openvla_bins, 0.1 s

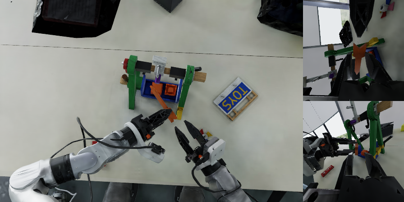R 78 68 727, -56 -81 18, 79 -45 42, 26. L 40 38 732, 79 -44 43, -26 39 88, 27. Camera 834, 0 -24 -97

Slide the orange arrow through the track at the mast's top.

128 128 128 128 128 128 80 128 128 128 128 128 128 0
